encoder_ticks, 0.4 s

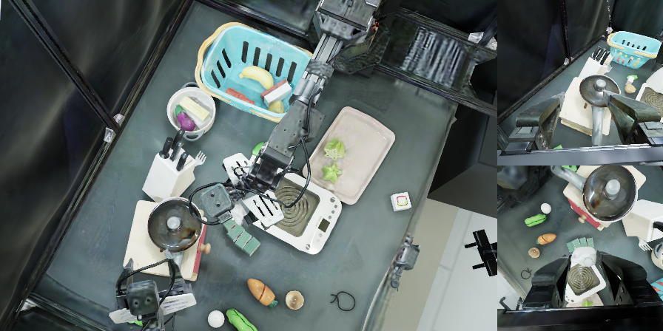R joints -2 24 -26 -11 68 36, 48 90 208, 19 39 -90, 82 -56 -7, 40. L joints 37 -57 66 -1 11 0, 165 247 222, 55 -75 -37, -80 -60 3, 62. Camera -47 257 1250, 11 -24 -96, -91 -41 0
2028,2319,1752,1923,2819,2460,40,2473,1400,2802,2031,2168,2050,62

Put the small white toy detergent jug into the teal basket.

1974,2159,1956,1964,2764,2353,0,2473,1400,2802,2031,2168,2050,62
